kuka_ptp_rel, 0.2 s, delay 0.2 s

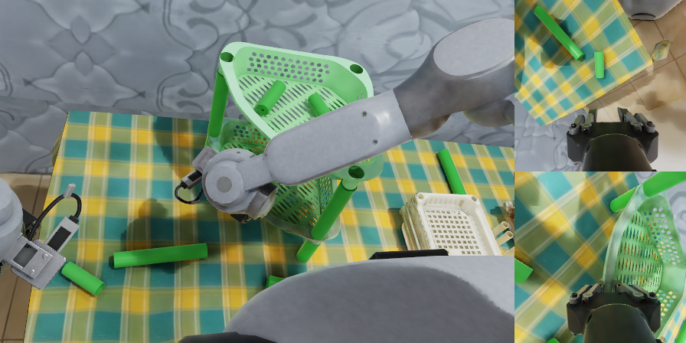R joints 25 87 -100 88 141 -34 67, 468 -63 54, 38 -37 -85, 61 -59 53, 17. L joints 38 2 25 -128 31 14 48, 345 354 144, 36 5 -93, -76 59 -26, 41. Camera -7 197 846, 56 -27 -79, -16 -96 22

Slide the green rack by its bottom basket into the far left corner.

R: PTP_REL {A1 0.04, A2 -0.07, A3 0.04, A4 0.24, A5 0.11, A6 0.54, A7 0.32}
R: GRIP(0.0)
L: GRIP(42.5)
